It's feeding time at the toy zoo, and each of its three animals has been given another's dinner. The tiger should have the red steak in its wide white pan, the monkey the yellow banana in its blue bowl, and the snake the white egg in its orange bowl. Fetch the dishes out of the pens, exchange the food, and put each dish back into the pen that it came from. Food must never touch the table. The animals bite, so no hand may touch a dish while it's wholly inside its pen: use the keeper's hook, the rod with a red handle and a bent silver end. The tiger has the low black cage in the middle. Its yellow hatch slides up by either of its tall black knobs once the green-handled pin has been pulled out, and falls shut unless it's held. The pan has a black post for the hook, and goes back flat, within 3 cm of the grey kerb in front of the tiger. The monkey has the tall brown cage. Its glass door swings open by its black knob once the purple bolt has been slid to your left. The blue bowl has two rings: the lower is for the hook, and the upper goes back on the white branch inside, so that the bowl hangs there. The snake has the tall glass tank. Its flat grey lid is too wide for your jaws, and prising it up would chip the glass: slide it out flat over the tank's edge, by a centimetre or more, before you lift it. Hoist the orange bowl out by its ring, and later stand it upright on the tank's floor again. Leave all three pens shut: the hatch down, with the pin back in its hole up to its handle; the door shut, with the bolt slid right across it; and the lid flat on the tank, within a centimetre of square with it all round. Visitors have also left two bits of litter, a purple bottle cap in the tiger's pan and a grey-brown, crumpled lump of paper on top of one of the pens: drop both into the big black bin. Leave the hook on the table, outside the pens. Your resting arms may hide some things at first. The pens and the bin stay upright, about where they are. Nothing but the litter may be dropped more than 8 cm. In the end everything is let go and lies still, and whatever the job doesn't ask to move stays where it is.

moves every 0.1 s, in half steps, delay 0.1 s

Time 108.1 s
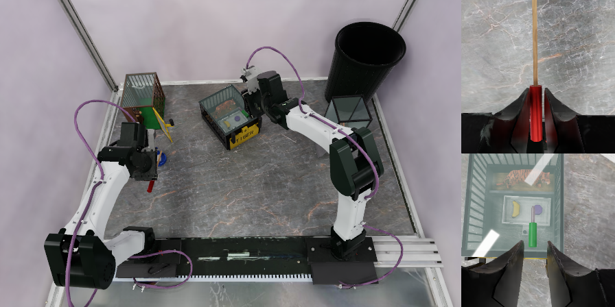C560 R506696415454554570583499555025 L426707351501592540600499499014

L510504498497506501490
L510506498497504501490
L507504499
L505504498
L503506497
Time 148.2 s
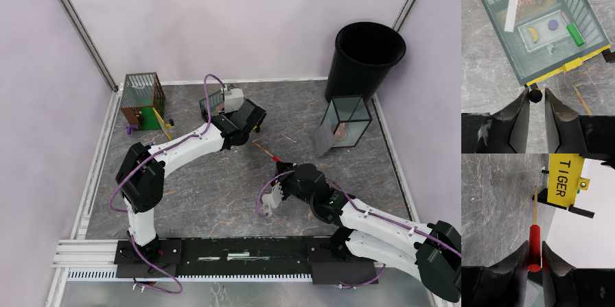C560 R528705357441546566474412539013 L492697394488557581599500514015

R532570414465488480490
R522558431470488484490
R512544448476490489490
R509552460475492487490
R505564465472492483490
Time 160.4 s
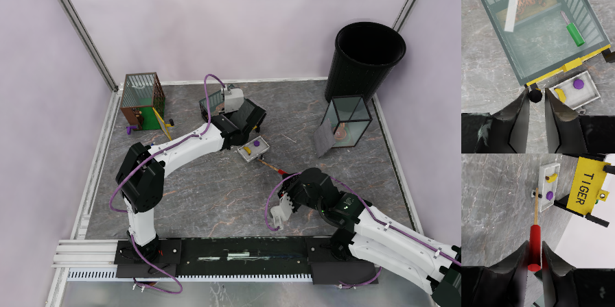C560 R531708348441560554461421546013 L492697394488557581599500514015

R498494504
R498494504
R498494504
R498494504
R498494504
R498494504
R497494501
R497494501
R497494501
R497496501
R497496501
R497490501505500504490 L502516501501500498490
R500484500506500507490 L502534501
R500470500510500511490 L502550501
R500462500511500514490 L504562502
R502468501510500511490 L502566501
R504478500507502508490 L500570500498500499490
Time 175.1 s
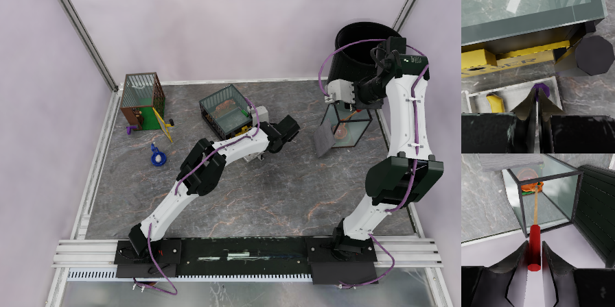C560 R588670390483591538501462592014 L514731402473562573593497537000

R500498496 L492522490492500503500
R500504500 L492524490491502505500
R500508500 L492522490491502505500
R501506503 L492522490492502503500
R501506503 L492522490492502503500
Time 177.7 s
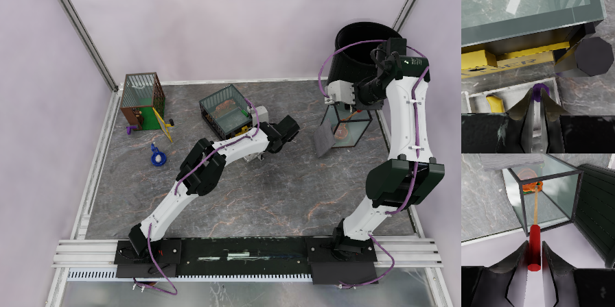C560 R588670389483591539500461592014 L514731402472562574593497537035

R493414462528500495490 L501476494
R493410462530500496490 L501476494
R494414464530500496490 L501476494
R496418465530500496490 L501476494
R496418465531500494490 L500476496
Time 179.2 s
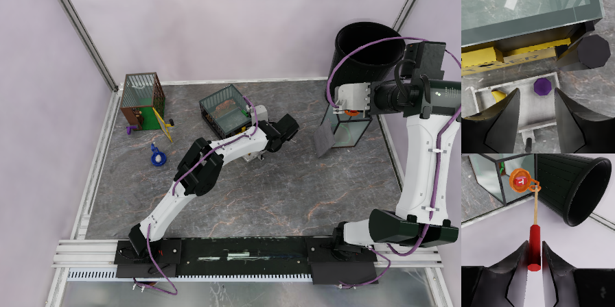C560 R586643375488574567497433574014 L514729401474564572593497536037

R500460491517500497490 L502496505
R499458488517500497490 L502496505
R499458488517500497490 L502496505
R500462491516500498490 L500496504
R500466496514500498490 L500498504
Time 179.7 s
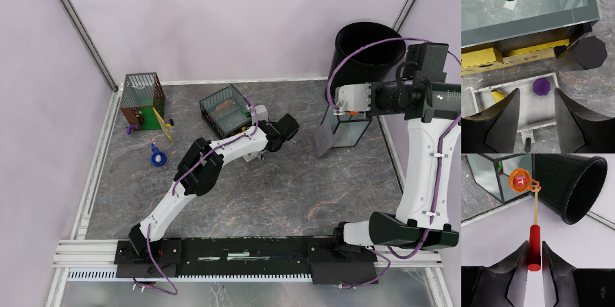C560 R585641374488572568497431572014 L514729401475564573593496536037

R501470498512500497490
R501470498512500497490
R501470498512500499490 L497504501
R501470498512500499490 L496506500
R501474498512500499490 L498506499
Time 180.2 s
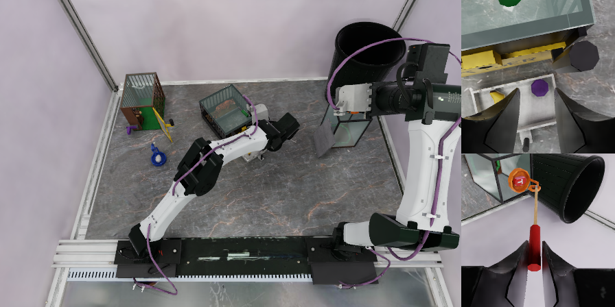C560 R585640374488571569497430572014 L514728402475563573593495536037

R501480498509500500490 L498506499
R500490500 L498506499
L498506499
R500504504 L498506499
R500504504 L498506499
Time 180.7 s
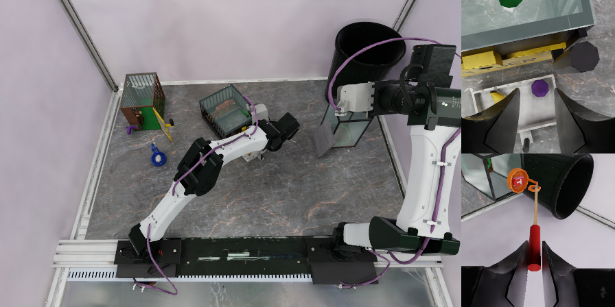C560 R585637373489568573496427568014 L514728402475563573593495536037

R500504504 L498506499
R498504504 L498506499
R498504504 L498506499
R499504502 L499506497
L499506497
L499506497
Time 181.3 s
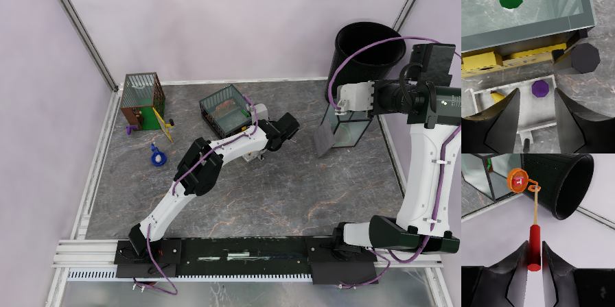C560 R585637374489568572496427568014 L514728402475563573593495536037

L499506497
L499506497
L499506497
L499506497
L499506497
L499506497
L501504498
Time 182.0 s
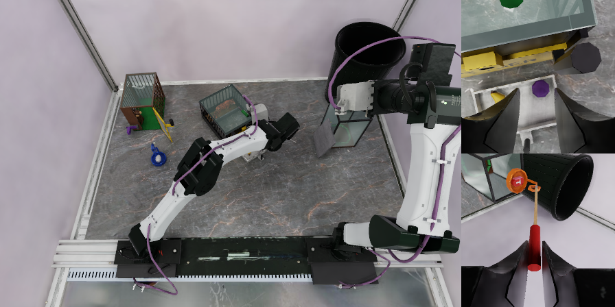C560 R585637374488568573496427568014 L514728402474563573593496536037

hold
hold
hold
hold
hold
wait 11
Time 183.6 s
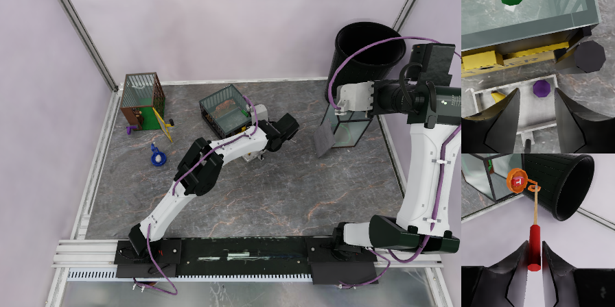C560 R585637374488568572496427568014 L514729401474563573593496536037

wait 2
L505498504501500498493
L509500509502500496493
L515500511502500496495
L511502509
L506504505
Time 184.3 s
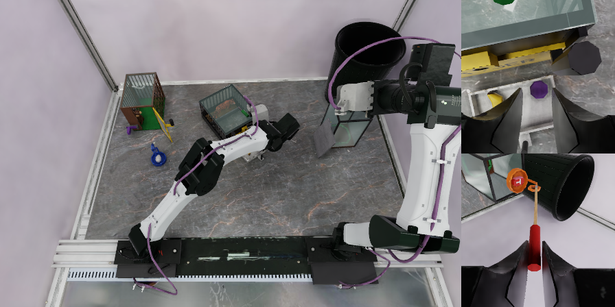C560 R585637374488568572496427568014 L515729403475563573593495536031

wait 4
L500506500499500502500
L498514499
L496518498497500503500
L496522498
L496524498497500503500
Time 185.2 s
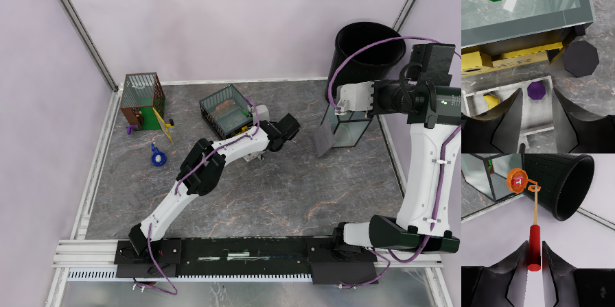C560 R585637374488568572496427568014 L515731403474563573593496536031

L496522498
L496522498497500503500
L496520498
L498516499
L498512499
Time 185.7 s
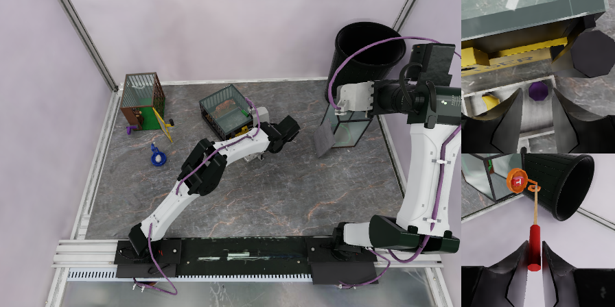C560 R585637374488568572496427568014 L515733402473564572593498536031

L500508500499500502469
L500506500499500502469
L500506500499500502478
L500504500500500500478
L500506500499500502478
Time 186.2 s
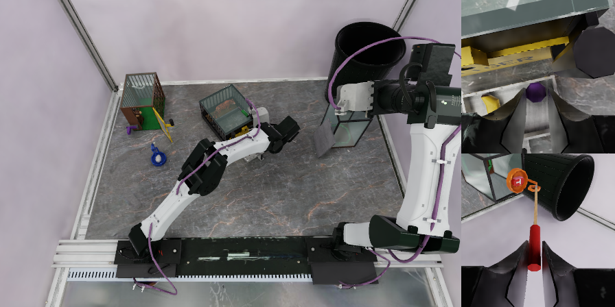C560 R585637374488568572496427568014 L515734402473564572593498536022

L499506497
L500504500
L499504497
L499504497
L498504495
L497504497
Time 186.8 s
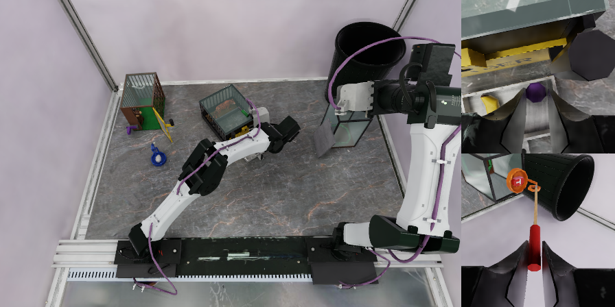C560 R585637374488568572496427568013 L515734403473563573593498537022

L497504497
L499504497
L499504497
L499504497
L499504497
L499504497
L499504497
L499504497
L499504497
L499504497
L499504497
L499504497
L499504497
L499504497
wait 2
L499504497
L499504497
hold
L500492500499500497490
L500482500502500496490
L504466502503500493490
L505450502504500491490
L505434502508500488490
L505418502508500486490
L508388493509498484490
L512358483512498483490
L514360489514498482490
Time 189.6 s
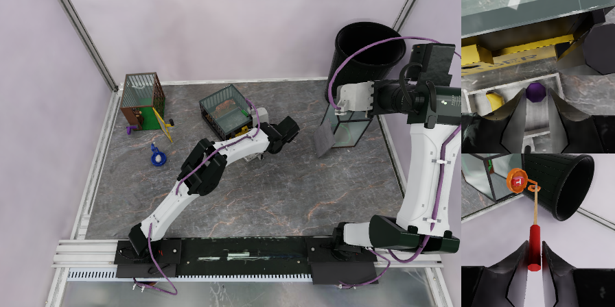C560 R585637374488568572496427568013 L513733401472564571593500537022

L517358477512508483490
L519364462507518484490
L499382453506532483490
L483396455506542483490
L468410464506546481490
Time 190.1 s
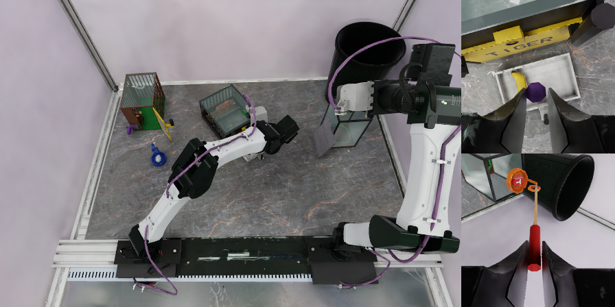C560 R585637374488568572496427568013 L509724392476568569596503529022

L476414476510544478490
L490422498514534478490
L485440500513532482490
L480458495512534483490
L483462494511528485490
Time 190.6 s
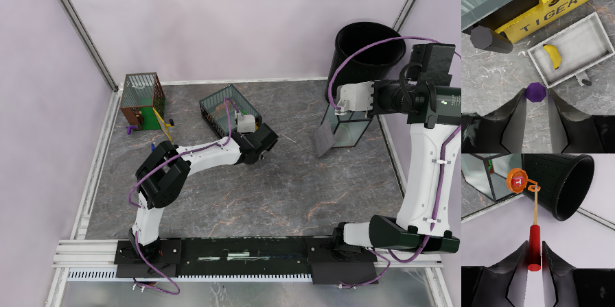C560 R585637374488568572496427568013 L499723381492573568600504507022

L483460494512528483490
L487458499513528482490
L488458501513524482490
L493466510514516482490
L506472520518510480490
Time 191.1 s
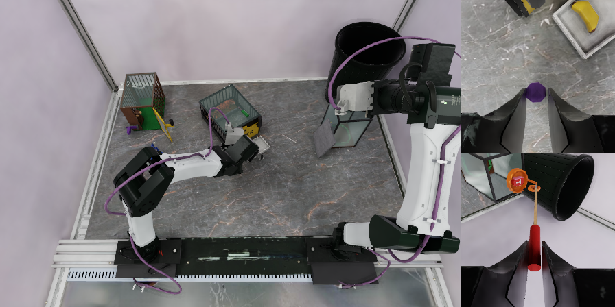C560 R585637374488568572496427568013 L488729372502577564599507490022

L512492523517506481490
L515506526516502483490
L522504534516500483490
L526510536516500483490
L519512531513500486490
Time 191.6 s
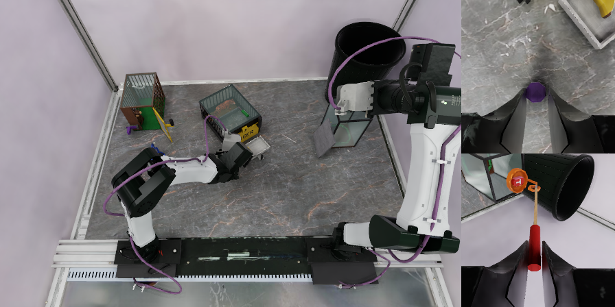C560 R585637374488568572496427568013 L488735372506575566599504487022

L507520519508498493490
L510508517505498494514
L514496517504498495514
L503486508497500501513
L500500500500500500500
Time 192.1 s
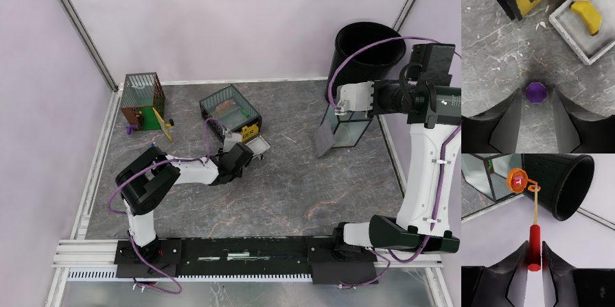C560 R585637374488568572496427568013 L490736374507572569599501488035

L500500500
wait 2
L500490500501500498500
L500480500503500497500
L502448501504500495500
L504418500505498494500
L497382488503496497500
L497346483503496497500
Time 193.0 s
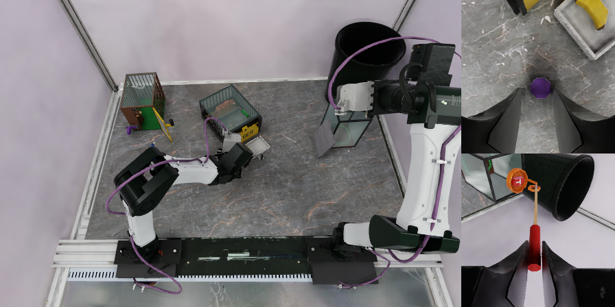C560 R585637374488568572496427568013 L486734371504575566599506488035

L510354498510494493500
L495348506515490487500
L465360510516484488500
L432384509516478488500
L420394512520476485500
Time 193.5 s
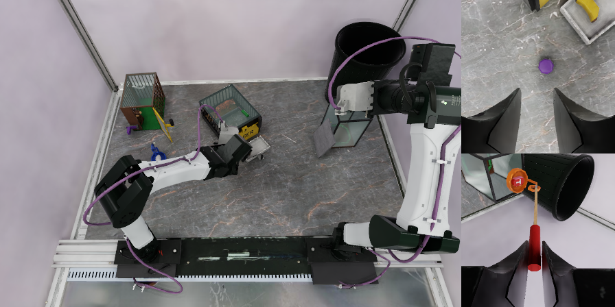C560 R585637374488568572496427568013 L483717368503576565599506489035

L408416516522472486500
L425446510517478490500
L430446510516480489500
L431436513517482486500
L425426515521480483500
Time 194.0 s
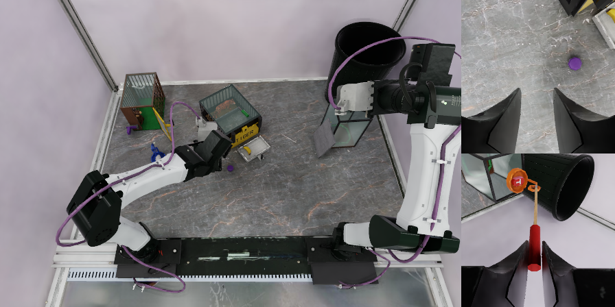C560 R585637374488568572496427568013 L468711367498573568600502501035

L419418514522482481500
L424420514522484481500
L429432512519488482500
L426436517523486482511
L427440522527486479511
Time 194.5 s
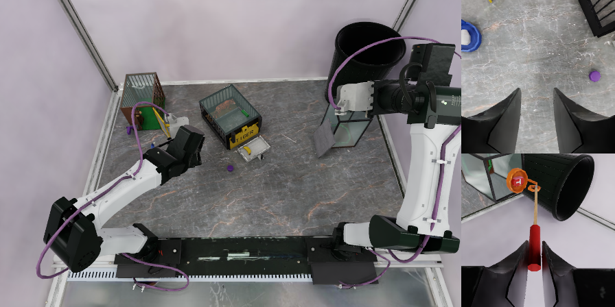C560 R585637374488568572496427568013 L452702368495569572599493514037

L433442527530488478508
L432442529532488477500
L432444529533488480500
L429446527532488482500
L428448525532486483500
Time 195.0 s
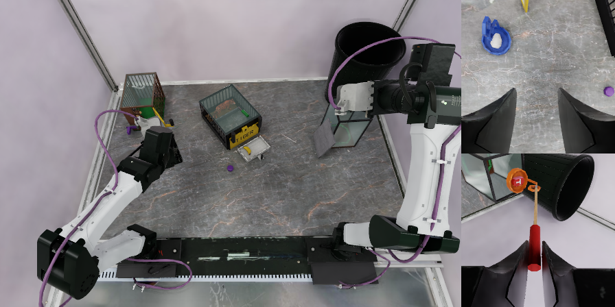C560 R585637374488568572496427568013 L437701369491565575596485525045

L436448526533488486500
L446450524531490490500
L456450524530494492500
L464448526527496493500
L478446525526498496500
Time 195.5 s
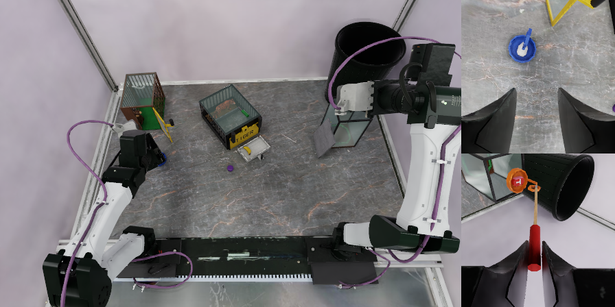C560 R585637374488568572496427568013 L423701369486562577591477535045

L482446525525498498500
L483446523525498498500
L477446522525496498500
L475446522527494499500
L479446523526494501500
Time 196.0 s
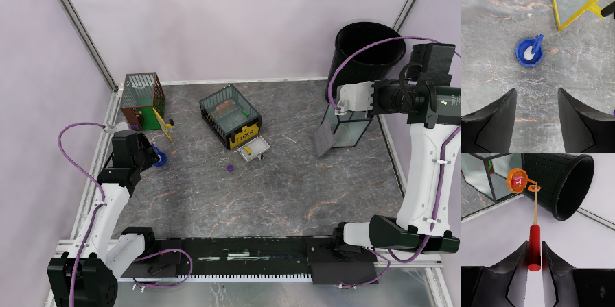C560 R585637374488568572496427568013 L419701369484562577589475538045

L479446521526494501500
L481446522524496500500
L484448521524496500500
L490448522523498502500
L495448522525500503500
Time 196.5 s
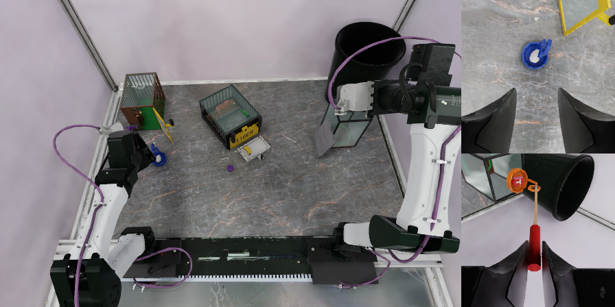C560 R585637374488568572496427568013 L417701369482562576588474541045

L495448522525500503500
L495448522525500503500
L495452522522500501500
L496464518514500502500
L497478512508500501500
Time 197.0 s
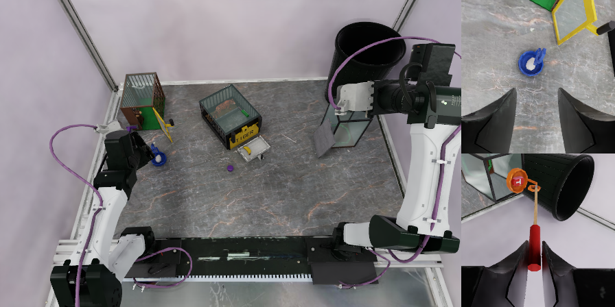C560 R585637374488568572496427568013 L416696371482555581588471539045

L500486509
L499488506
L500490504
L501492503
L501492503
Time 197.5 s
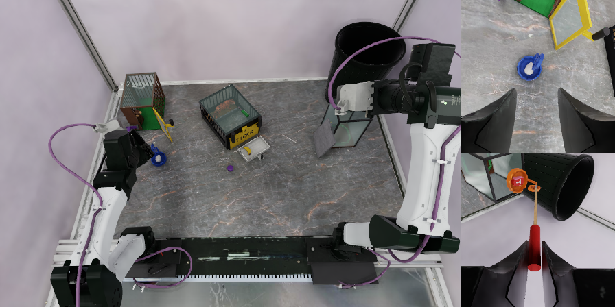C560 R585637374488568572496427568013 L416695372482554582588471538045

L499494502
hold
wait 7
R493498497
R488494492
R478490486
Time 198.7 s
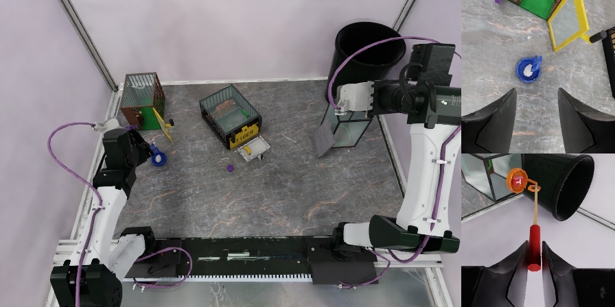C560 R585637374488568572496427568013 L416694372482553583588471538045

R470486478497500501490
R457492474497498503490
R451502473494496504490
R440518482492494503490
R433526488492494503490
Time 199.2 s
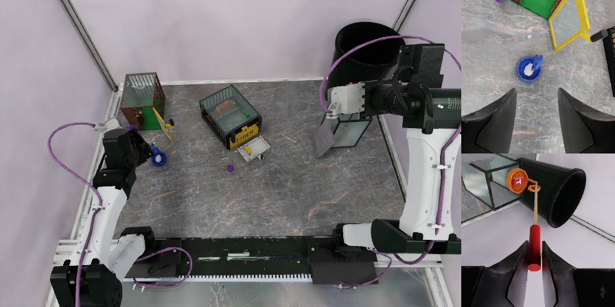C560 R575635371483567572491426567013 L416694372482554583588471538045

R424528492494492504490
R423522496498492505490
R420512497500492504490
R420508497502492505490
R418512498500494504490
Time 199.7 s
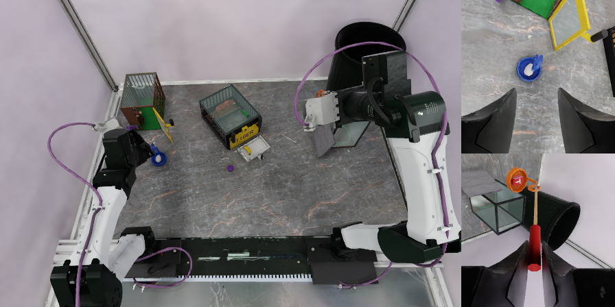C560 R557637369472568567482427566013 L416694372482554582588471538045

R419520501498494504490
R447518505
R446522509497500503490
R440524512497500501490
R448524514
